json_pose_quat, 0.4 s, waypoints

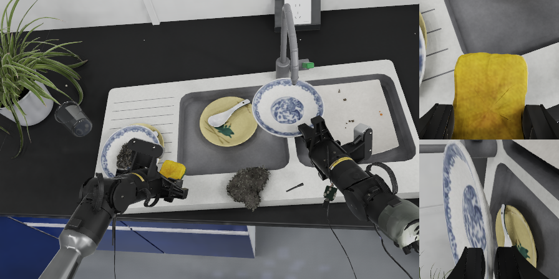R 416 -85 162, 83 41 -39, -34 -19 -92, 5. L 304 227 155, 48 -17 -86, -30 -95 2, 44. Camera 19 -8 855, 48 17 -86, 7 -98 -16
{"right": {"position": [0.416, -0.085, 0.162], "rotation": [0.468, -0.711, 0.434, -0.295], "gripper": 0.005}, "left": {"position": [0.304, 0.227, 0.155], "rotation": [0.048, 0.954, -0.144, 0.260], "gripper": 0.044}}

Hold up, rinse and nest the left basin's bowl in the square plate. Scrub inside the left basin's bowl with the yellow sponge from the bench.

{"right": {"position": [0.424, -0.087, 0.163], "rotation": [0.472, -0.708, 0.431, -0.299], "gripper": 0.000}, "left": {"position": [0.300, 0.254, 0.062], "rotation": [0.024, 0.955, -0.139, 0.262], "gripper": 0.041}}
